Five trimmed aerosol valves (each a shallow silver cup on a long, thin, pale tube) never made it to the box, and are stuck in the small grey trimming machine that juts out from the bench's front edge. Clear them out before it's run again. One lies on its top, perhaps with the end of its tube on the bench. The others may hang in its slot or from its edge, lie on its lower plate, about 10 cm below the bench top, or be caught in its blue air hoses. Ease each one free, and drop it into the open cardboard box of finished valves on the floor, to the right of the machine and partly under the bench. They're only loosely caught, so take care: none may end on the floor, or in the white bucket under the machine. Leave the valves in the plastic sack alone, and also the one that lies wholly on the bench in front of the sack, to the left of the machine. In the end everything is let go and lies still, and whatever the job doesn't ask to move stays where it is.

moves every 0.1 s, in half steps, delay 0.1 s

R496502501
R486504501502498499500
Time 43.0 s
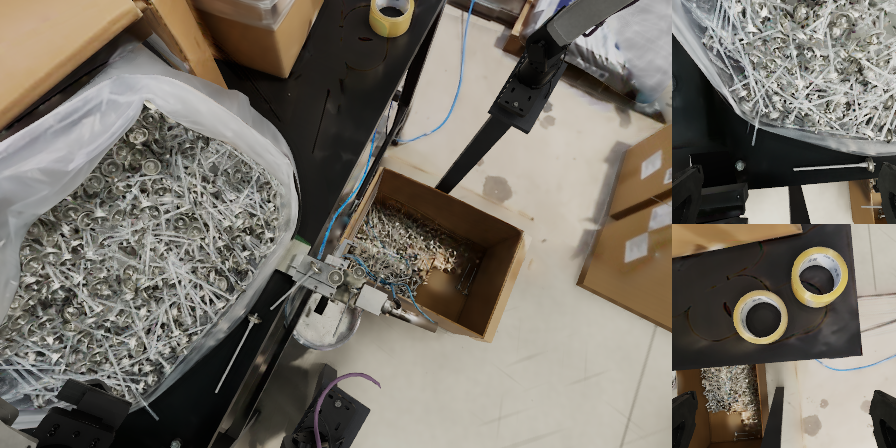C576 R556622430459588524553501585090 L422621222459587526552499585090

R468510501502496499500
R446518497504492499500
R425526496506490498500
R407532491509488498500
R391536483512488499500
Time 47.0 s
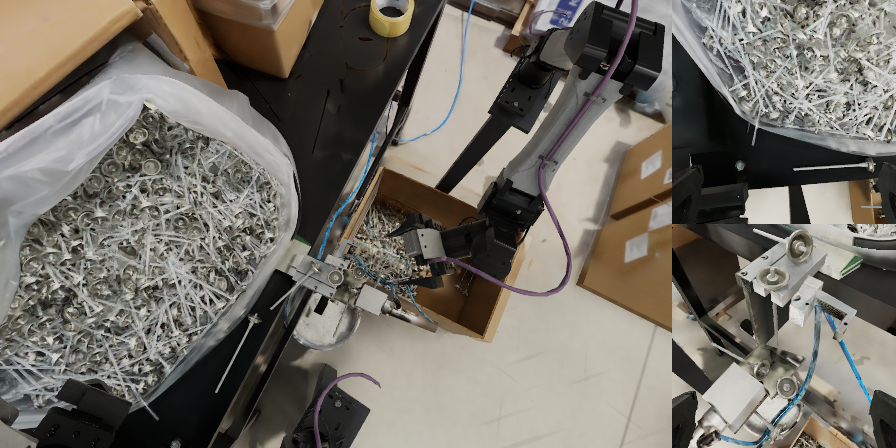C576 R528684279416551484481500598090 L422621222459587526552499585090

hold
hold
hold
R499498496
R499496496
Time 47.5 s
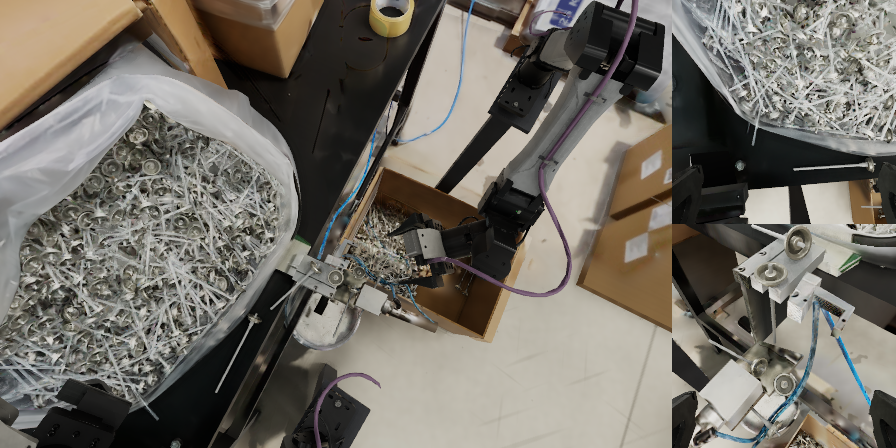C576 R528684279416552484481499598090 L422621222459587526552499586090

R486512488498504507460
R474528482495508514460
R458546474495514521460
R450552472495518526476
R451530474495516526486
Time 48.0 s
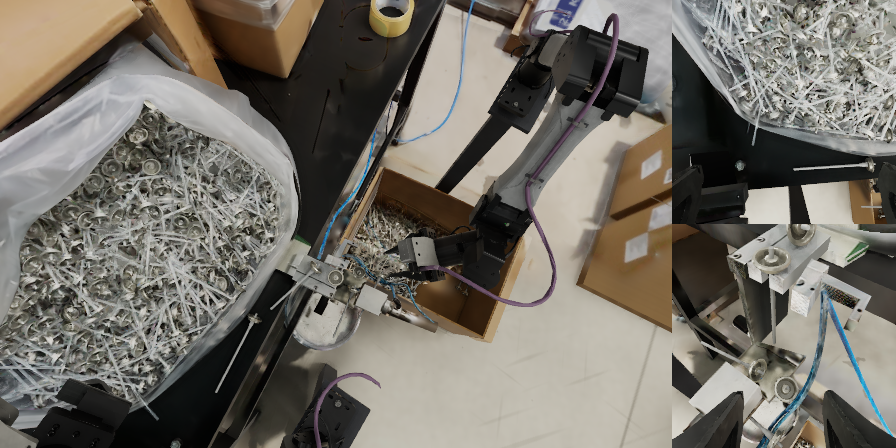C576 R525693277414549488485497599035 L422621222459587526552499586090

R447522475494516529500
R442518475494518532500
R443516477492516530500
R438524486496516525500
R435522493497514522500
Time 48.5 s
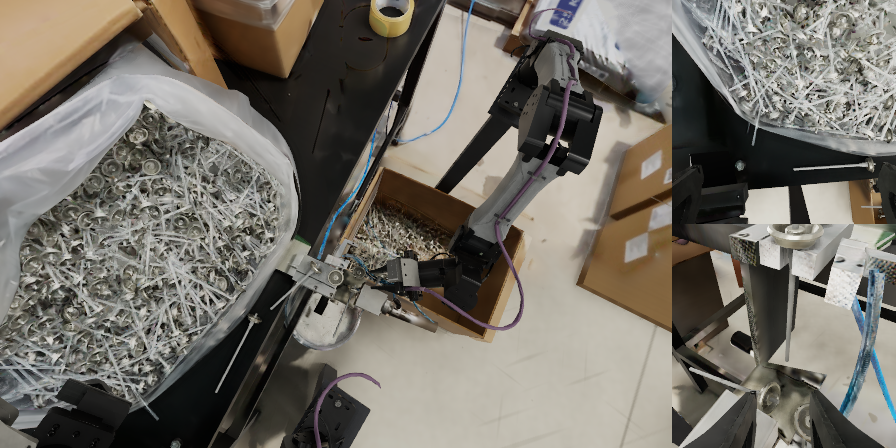C576 R518703271407536494492497600027 L422621222459587526552499586090

R434510494495514521500
R435502506498510514500
R440494509499508508500
R446490507499504506500
R452492505
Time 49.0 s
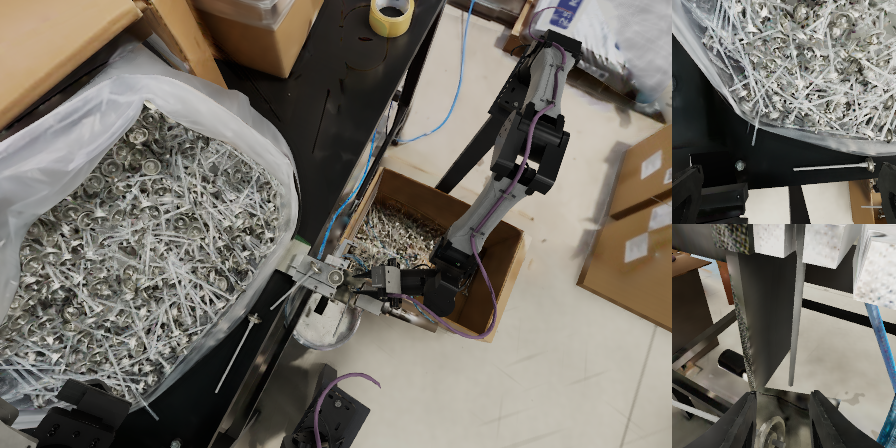C576 R508709269404528500499497600027 L422621222459587526552499586090

R465498506
R471504504
R472504503
R470502500
R467502502
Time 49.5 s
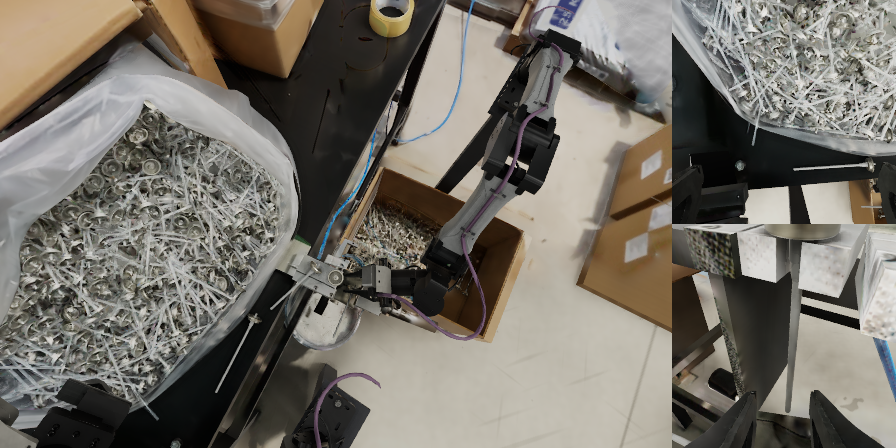C576 R503709269403526502501497600027 L422621222459587526552499586090

R466502500
R471504501
R478504501
R484504499
R486502498
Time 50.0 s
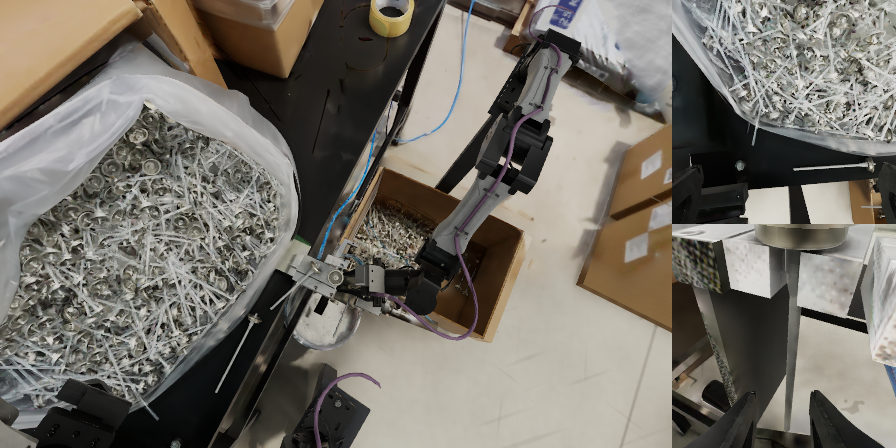C576 R500709270403526502502498600027 L422621222459587526552499586090

R486502498
R487502499
R488502501
R491500502
R494498499
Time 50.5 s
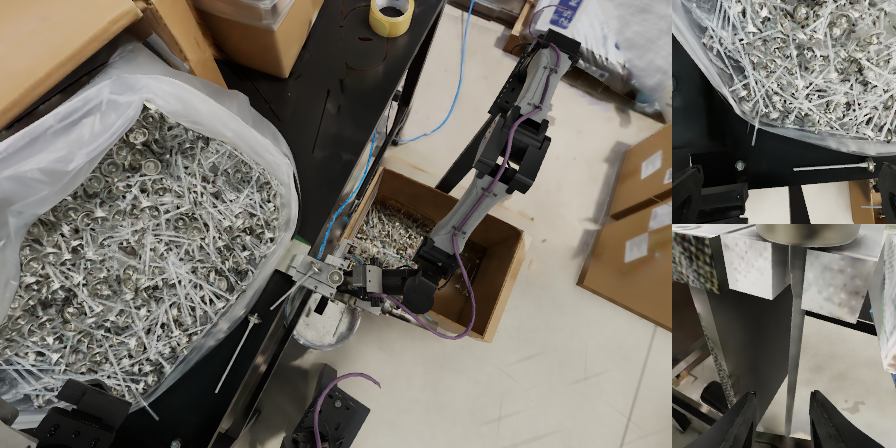C576 R499710270404526501500497600027 L422621222459587526552499586090

R500496497
R500496497
hold
hold
hold
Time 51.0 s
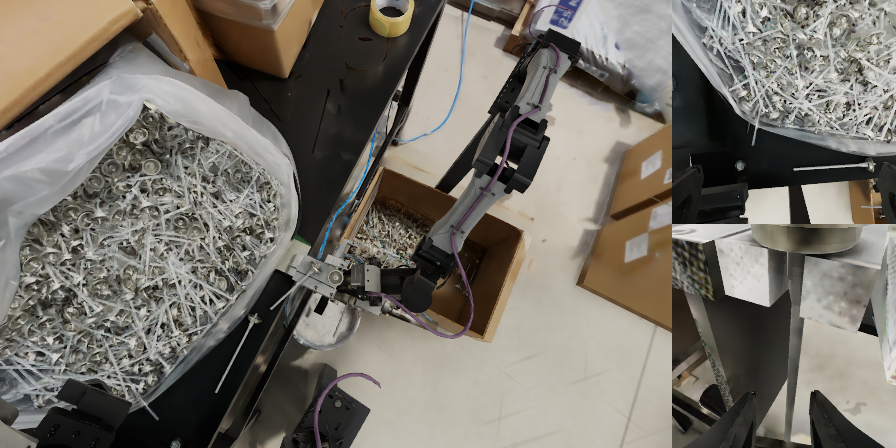C576 R498709270404526500500497600027 L422621222459587526552499586090

R498500501500500500489
R498500504500500500489
R498500504500500500479
R498502504500500500484
R498502504
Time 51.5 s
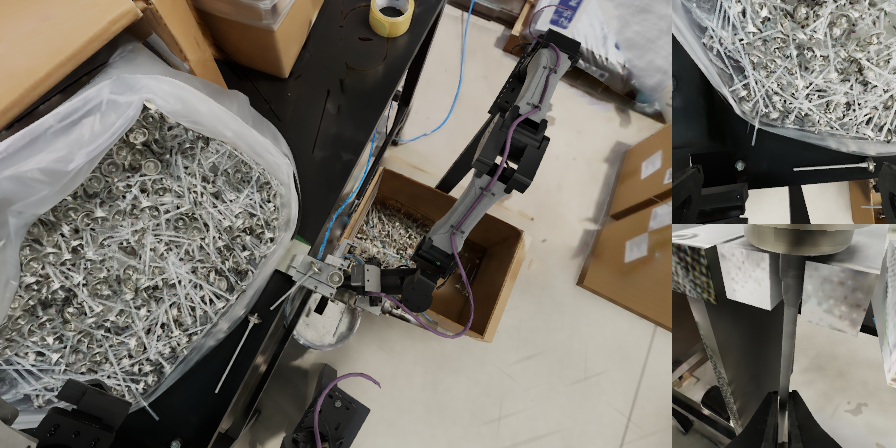C576 R498709270403526501501498600004 L422621222459587526552499586090

hold
hold
hold
R512500493
R523494488
R534472485
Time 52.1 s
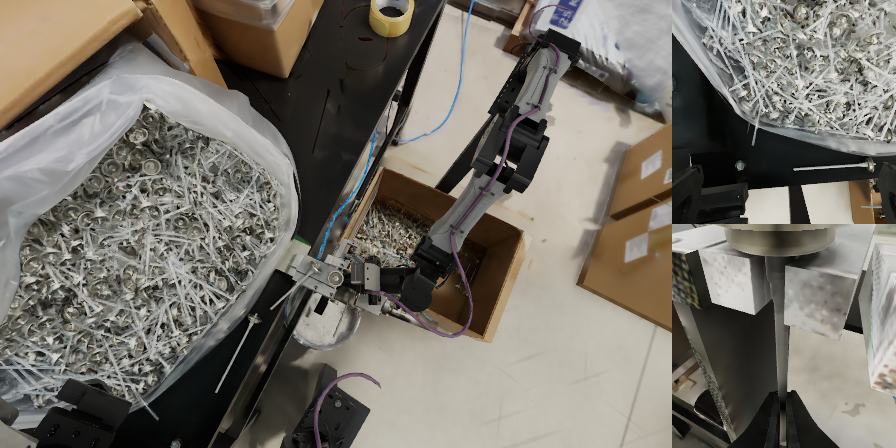C576 R498709270403525502501498600003 L422621222459587526552499586090

R538448487
R561432492
R578414498
R581410520496500498498
R574408537493498498498
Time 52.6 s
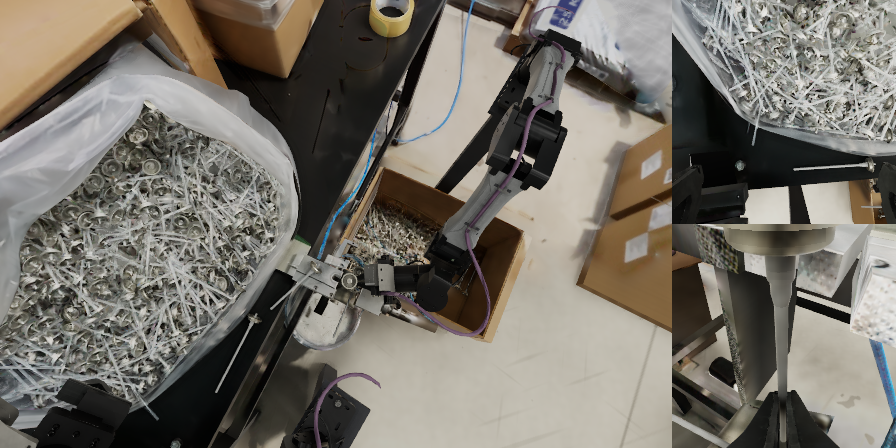C576 R508707270405530497495493600003 L422621222459587526552499586090

R565416552492496496498
R556428556490492493498
R555436554487490492498
R556440553487486492498
R540444530485490496498
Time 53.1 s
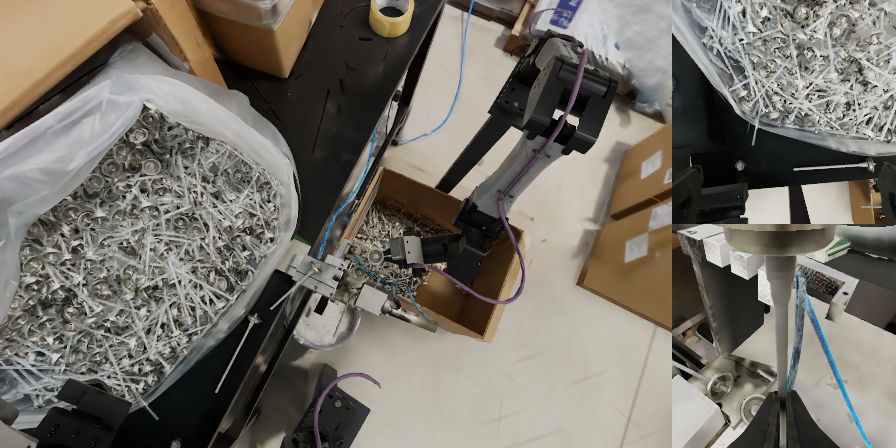C576 R521700284408539492487490599003 L422621222459587526552499586090

R537444530485490496498
R540444535485490496498
R550444555490488493498
R536446538489492495498
R533446535488490497498
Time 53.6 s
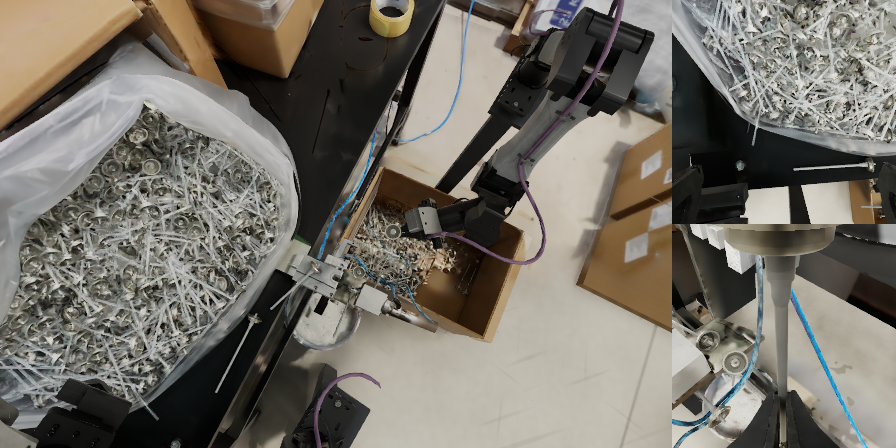C576 R531696295413546483477492597003 L422621222459587526552499586090

R536448543489490495498
R544454557492488493498
R534454542494490495498
R525456531493492498498
R521464529495494496498
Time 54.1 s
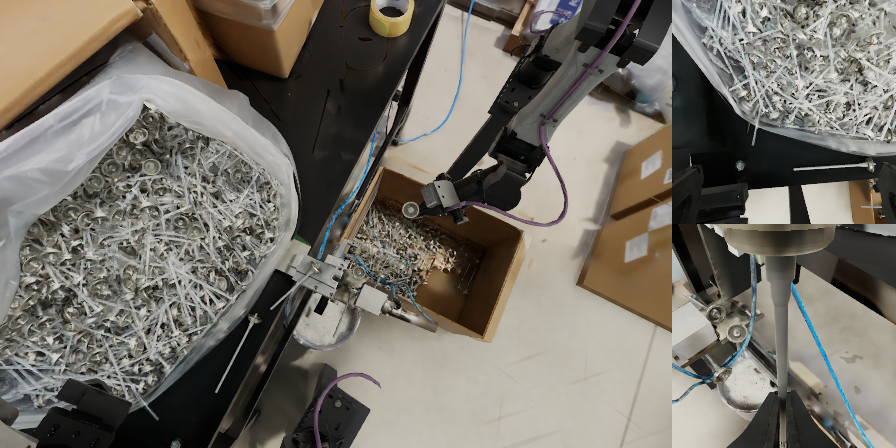C576 R539691303418551473467497594003 L422621222459587526552499586090

R522470533
R518472531499498498498
R514474529499500498498
R510478527502500499498
R509480526
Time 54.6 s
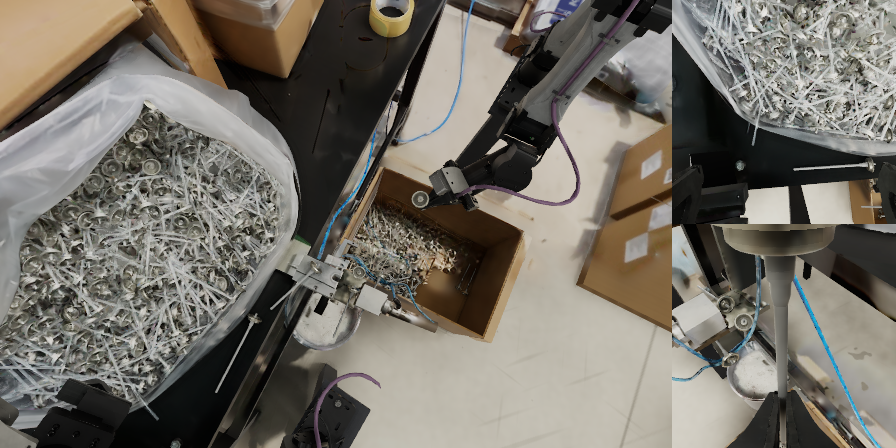C576 R544687307422554468462500592003 L422621222459587526552499586090

R509482526502502499498
R510482527
R507482527500502500498
R503482520
R500486517
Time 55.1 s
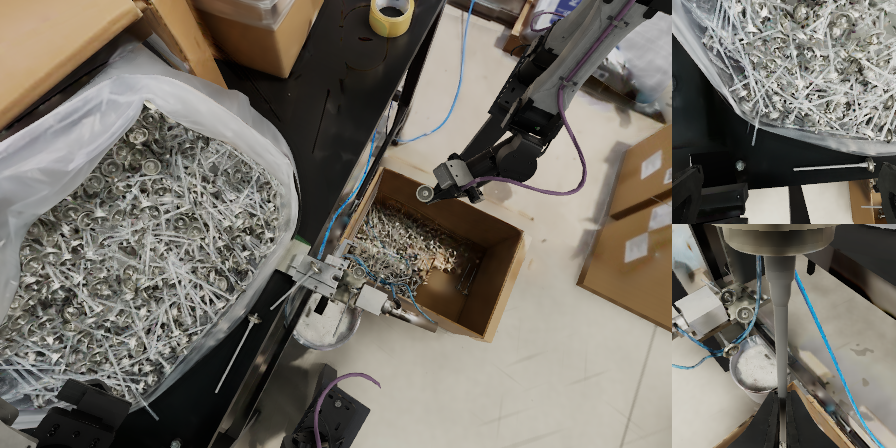C576 R546686310424555466460500592003 L422621222459587526552499586090

R497486512
R497486512501506504498
R495486514501506504498
R495486514501506504498
R495486514501506504498
R495490511501506502498
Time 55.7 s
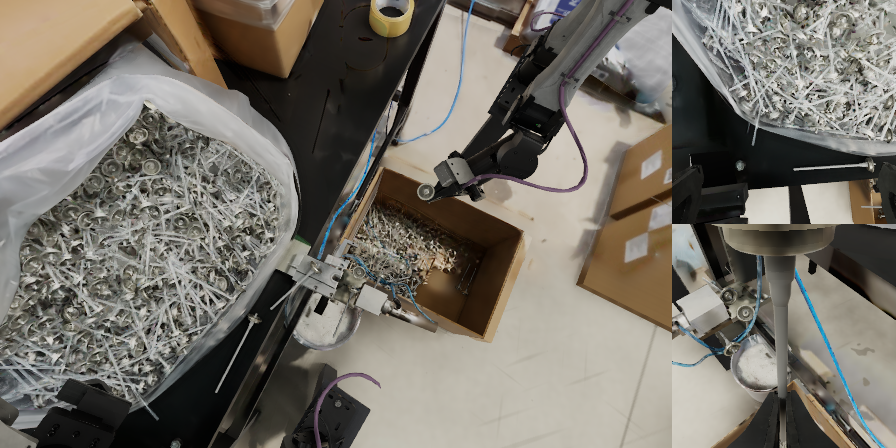C576 R546685310424555466459501591003 L422621222459587526552499586090

R495496511
R496500508
R498500504
hold
hold
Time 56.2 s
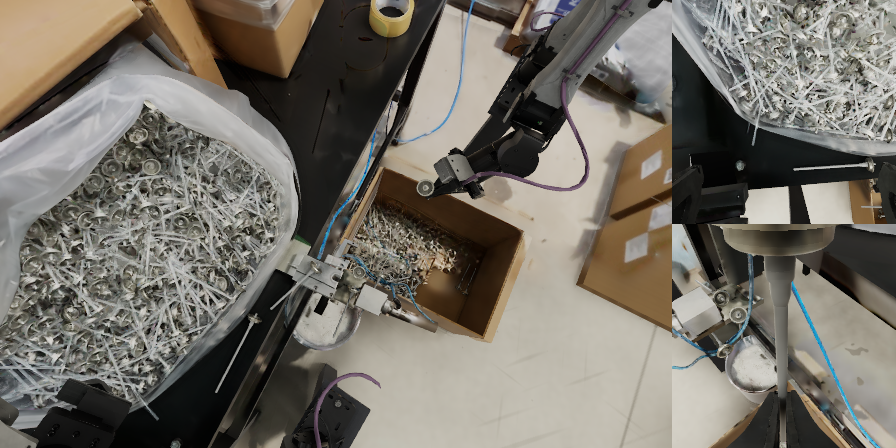C576 R546685312423555468461499592003 L422621222459587526552499586090

hold
hold
R500498497498500501540
R500498497498500501540
R500498497498500501529
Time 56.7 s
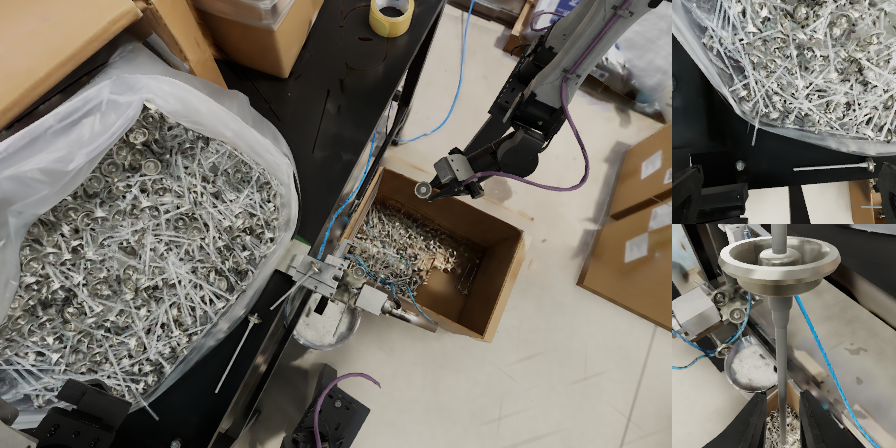C576 R546685312423555468461499592029 L422621222459587526552499586090

R500498497498500501505
hold
hold
hold
hold
